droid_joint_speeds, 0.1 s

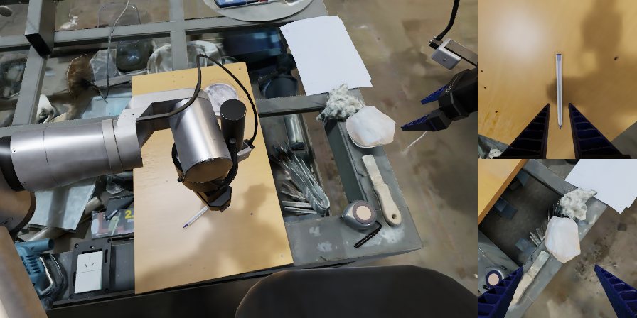R joints -71 -73 30 -62 -98 96 -125, 482 -352 146, 26 41 -88, 70 -70 -12, 103. L joints 77 164 97 -106 101 81 66, 344 102 42, 1 0 -100, -77 -64 -1, 28. Camera 134 45 668, 44 -2 -90, -5 -100 0

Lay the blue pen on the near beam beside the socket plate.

[0.00, 0.00, 0.00, 0.00, 0.00, 0.00, 0.00, 0.00, 0.08, 0.04, -0.06, 0.01, -0.11, -0.10, -0.02, 0.74]
